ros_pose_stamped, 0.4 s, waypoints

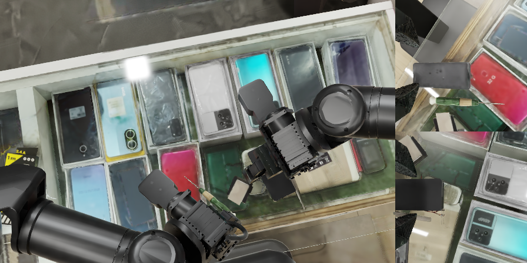R 293 -173 17, 0 0 -100, 28 -96 0, 59. L 164 -35 44, -13 -10 -99, 59 -80 0, 58. Camera 156 3 1054, 22 -5 -97, -20 -98 0
right_pose: {position: {x: 0.2935, y: -0.1731, z: 0.0172}, orientation: {x: -0.990, y: -0.142, z: -0.001, w: 0.001}}
right_gripper: {position: 0.0585}
left_pose: {position: {x: 0.1638, y: -0.0346, z: 0.0441}, orientation: {x: 0.947, y: 0.312, z: -0.078, w: 0.027}}
left_gripper: {position: 0.0583}

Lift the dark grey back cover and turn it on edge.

right_pose: {position: {x: 0.2935, y: -0.1730, z: 0.0172}, orientation: {x: -0.990, y: -0.142, z: -0.001, w: 0.001}}
right_gripper: {position: 0.0586}
left_pose: {position: {x: 0.1642, y: -0.0546, z: 0.0253}, orientation: {x: 0.947, y: 0.311, z: -0.081, w: 0.027}}
left_gripper: {position: 0.0585}
